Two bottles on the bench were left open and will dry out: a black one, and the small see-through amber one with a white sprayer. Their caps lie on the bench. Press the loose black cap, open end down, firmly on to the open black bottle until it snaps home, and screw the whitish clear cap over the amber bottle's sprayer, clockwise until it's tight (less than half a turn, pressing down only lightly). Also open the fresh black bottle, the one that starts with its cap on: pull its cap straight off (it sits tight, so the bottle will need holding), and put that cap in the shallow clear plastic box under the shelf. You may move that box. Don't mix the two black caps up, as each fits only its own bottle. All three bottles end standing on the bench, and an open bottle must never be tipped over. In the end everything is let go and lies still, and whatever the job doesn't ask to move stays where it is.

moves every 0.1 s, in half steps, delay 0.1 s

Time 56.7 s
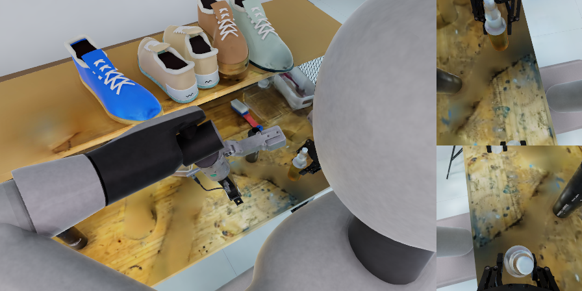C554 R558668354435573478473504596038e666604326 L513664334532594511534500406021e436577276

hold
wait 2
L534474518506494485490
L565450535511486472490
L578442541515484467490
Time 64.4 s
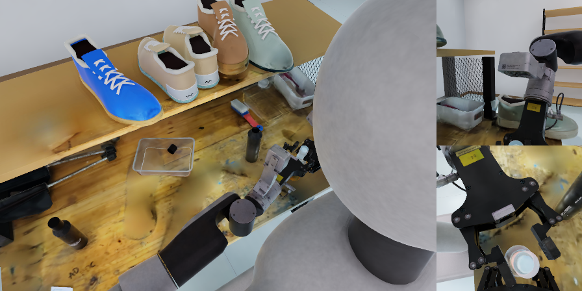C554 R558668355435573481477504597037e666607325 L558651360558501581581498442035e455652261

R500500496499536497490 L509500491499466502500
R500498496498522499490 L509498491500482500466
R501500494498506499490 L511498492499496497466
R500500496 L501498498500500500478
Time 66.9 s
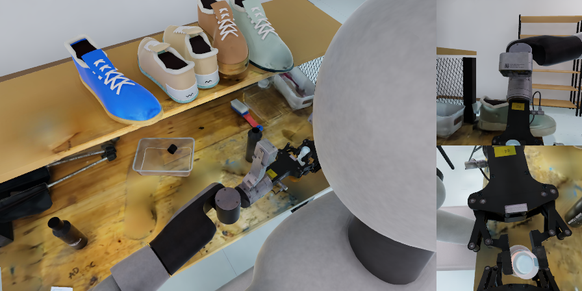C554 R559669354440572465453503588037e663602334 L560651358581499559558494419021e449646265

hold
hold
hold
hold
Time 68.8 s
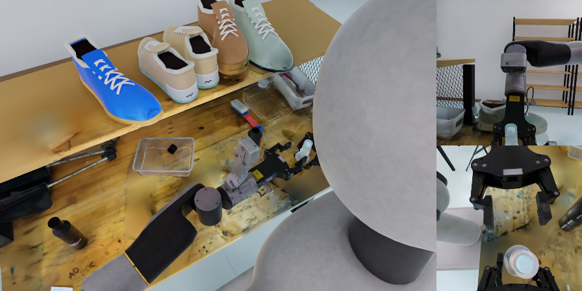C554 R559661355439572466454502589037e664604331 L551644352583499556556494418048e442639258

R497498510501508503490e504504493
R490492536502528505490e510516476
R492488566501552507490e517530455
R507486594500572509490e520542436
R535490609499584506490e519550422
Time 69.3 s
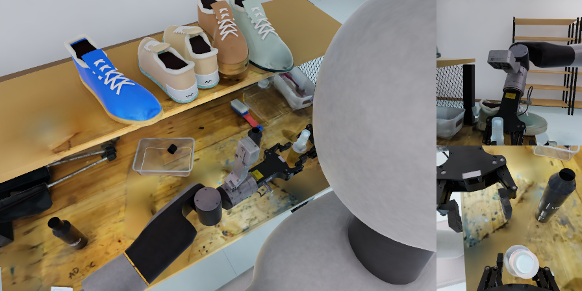C554 R559659371428569495494501600037e666610322 L551644352583499556556494418048e442639258

R563500608499588502490e514554414
R584508590496582498490e507554415
R593516563493570496490e500548423
R583518540494552494490e496538439
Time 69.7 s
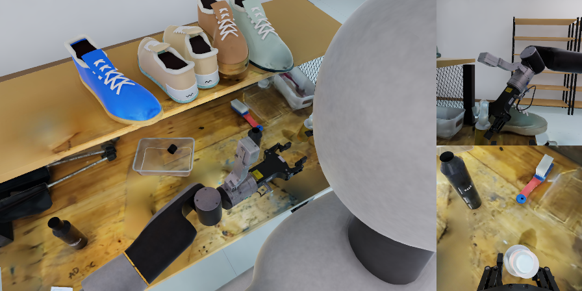C554 R574661387436571529544503590037e668617310 L551644352583499556556494418048e442639258

R552514517496532495490e496524461
R520504506498512499490e498510483
hold
hold
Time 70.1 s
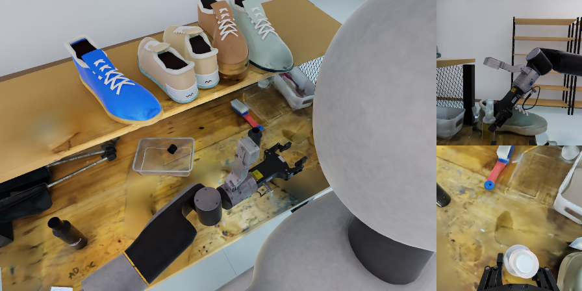C554 R581663389442573535556504583037e668621304 L551644352583499556556494418048e442639258

hold
hold
R499510502e499502497
R500532500e498502495
R501540498e499502493
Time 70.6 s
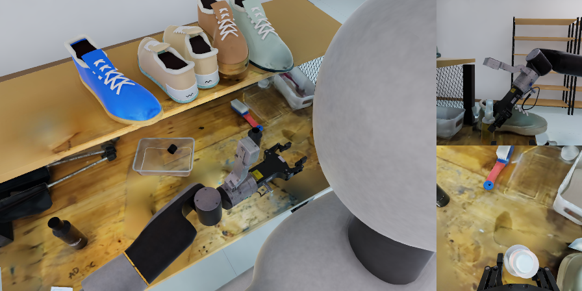C554 R580666389442573536555503583037e667622304 L551644352583499556556494418048e442639258

R502524496e500502496
R501508498
hold
hold
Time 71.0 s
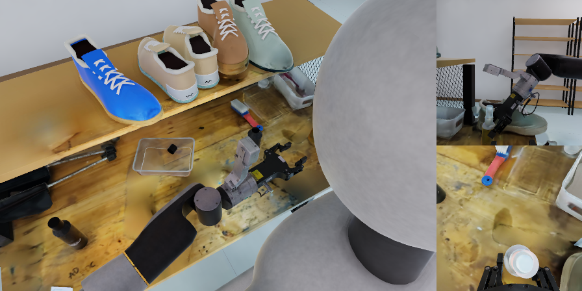C554 R580668389442573536555504583037e667622303 L551644352583499556556494418048e442639258

hold
R501502498500500500519
R501502498500500500519
R511476492500500500517
R521450486
R528438486
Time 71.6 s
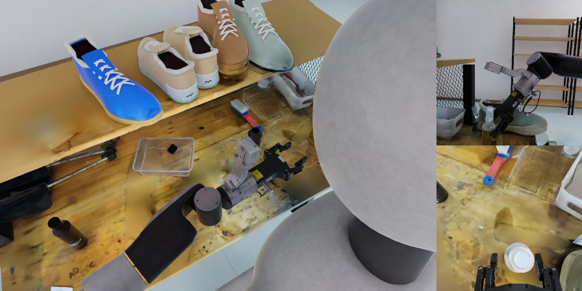C554 R582663388442573535555504583055e668621301 L551644352583499556556494418048e442639258

R528440486
R540436485e507472470
R550432486e509462466
R558434485
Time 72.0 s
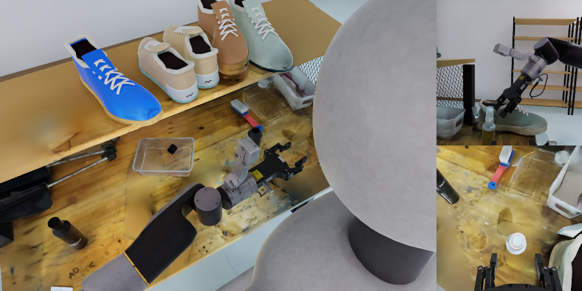C554 R591648384441573535555504584055e668618295 L551644352583499556556494418048e442639258

R558432485
R535460494
R513488500
hold
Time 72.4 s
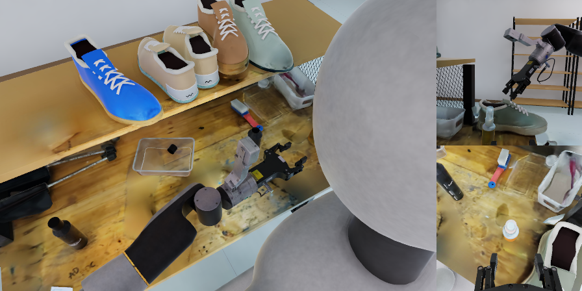C554 R596641383442573536555503583055e669615292 L551644352583499556556494418048e442639258

hold
hold
hold
hold
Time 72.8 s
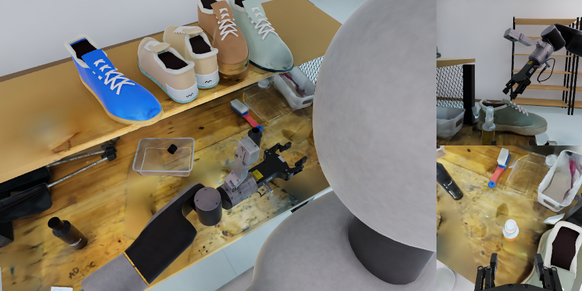C554 R597641383442573536555503583055e669615292 L551644352583499556556494418048e442639258

hold
hold
hold
hold
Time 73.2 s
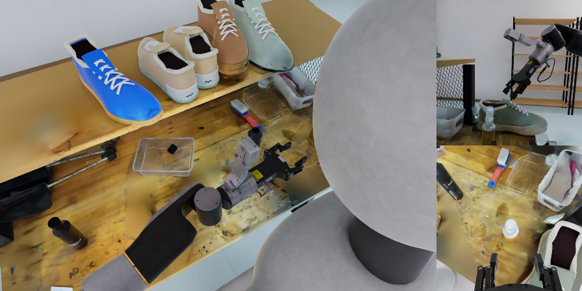C554 R597641383442573536555503583055e669615292 L551644352583499556556494418048e442639258

hold
hold
hold
hold
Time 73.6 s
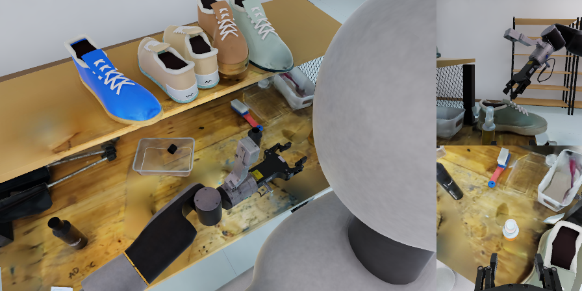C554 R597641383442573536555503583055e669615292 L551644352583499556556494418048e442639258

done
